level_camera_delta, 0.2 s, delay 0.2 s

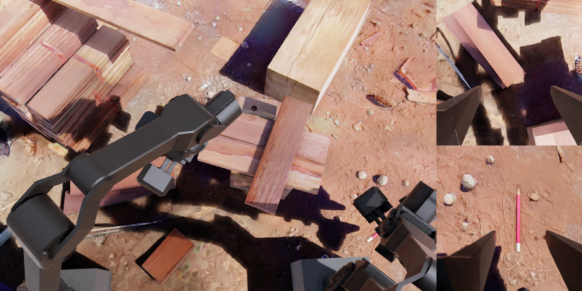R 390 897 136, 33 92 22, 56 -1 -83, 56. L -97 795 275, -32 93 18, 48 0 88, 81. Camera 975, 1 94 34, 100 -1 0

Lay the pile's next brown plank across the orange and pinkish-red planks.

R501499502500499500501 L416559501500437497501
